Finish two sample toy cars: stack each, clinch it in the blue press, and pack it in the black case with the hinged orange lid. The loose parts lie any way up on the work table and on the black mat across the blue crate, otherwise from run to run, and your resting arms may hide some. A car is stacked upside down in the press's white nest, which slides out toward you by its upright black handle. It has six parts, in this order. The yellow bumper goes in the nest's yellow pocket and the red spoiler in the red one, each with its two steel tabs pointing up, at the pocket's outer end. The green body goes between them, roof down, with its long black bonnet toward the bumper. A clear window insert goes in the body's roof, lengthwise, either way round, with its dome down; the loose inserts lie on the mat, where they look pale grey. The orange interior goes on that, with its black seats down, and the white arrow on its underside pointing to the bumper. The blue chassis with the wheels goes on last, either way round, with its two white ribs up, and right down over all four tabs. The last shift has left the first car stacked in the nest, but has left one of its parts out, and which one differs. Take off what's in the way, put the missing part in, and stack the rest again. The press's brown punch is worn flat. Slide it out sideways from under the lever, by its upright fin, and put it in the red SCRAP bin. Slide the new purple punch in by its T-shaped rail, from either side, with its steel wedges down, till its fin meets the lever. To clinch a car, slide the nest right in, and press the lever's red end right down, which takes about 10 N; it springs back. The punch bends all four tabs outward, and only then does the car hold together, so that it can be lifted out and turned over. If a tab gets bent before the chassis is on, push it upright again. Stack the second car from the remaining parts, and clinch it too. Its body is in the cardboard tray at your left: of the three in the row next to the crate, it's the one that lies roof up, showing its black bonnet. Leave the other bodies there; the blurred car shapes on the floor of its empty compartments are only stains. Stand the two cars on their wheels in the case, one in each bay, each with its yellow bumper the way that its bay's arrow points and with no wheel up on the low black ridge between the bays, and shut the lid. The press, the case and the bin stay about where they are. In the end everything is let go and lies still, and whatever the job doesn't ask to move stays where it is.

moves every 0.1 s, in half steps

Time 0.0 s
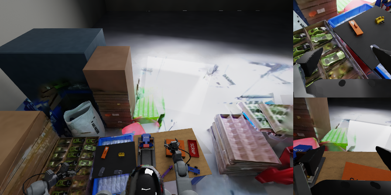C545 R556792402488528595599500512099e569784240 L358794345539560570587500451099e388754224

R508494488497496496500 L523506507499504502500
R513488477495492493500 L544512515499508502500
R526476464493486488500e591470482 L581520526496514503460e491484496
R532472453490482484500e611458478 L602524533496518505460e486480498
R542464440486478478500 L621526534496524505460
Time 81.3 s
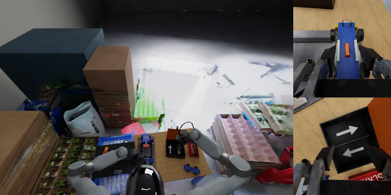C545 R574811393469594517544498590065e632707304 L503833364572569502503500400050e383744312

R460492501516502508500 L476468499
R426486493523504516460 L456450499501500503500
R402478495532508520460 L446436492
R384472488533514525460 L432448471502500505490
R374468486531520528465 L422468449500500509490
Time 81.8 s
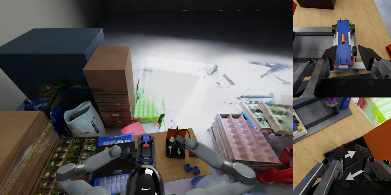C545 R552806394459579545555483581016e635711297 L488822361570571503503500400045e373735304

R372466485524526529477 L429492430498502508493e457468428
R372468485516532528492 L439508428498502508500e465476430
R368470488508536524500 L461520434497500505500
R365472486502538523500 L475520450500500504500
R368480488497540521500e429596583 L492522465
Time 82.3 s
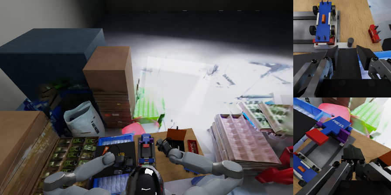C545 R522798394464565568584490554000e627723307 L476825346565576502503500400041e366729291

R372488489490540515500e403610591 L503524475498500504500
R393502493489534510500 L506514487
R416510499488526506500 L503504493
R454526502488520501500
R471526506492516503500
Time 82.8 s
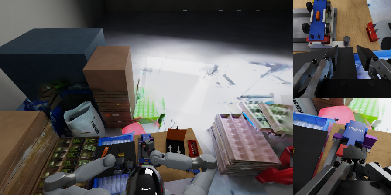C545 R500800392478570568595500531000e606742324 L477827344565576502503500400041e366730291

R491518505496510500500
R499506502
R505502504
R505502504
R504502502
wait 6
L513516500
L526532501
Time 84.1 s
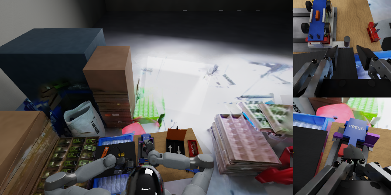C545 R499802392480570568596500528000e603744325 L478829344564576502503500400041e367731292

L531538500499500502500
L525536503
L521528503
L513524502
L510518503
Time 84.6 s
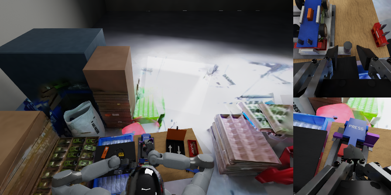C545 R499802392480571568596500528000e603744325 L484836344564577502503500400041e371737296

L509514500
L504508502500500500468
L499504502500500500468
L499502502500500500479
L502500501500500500493
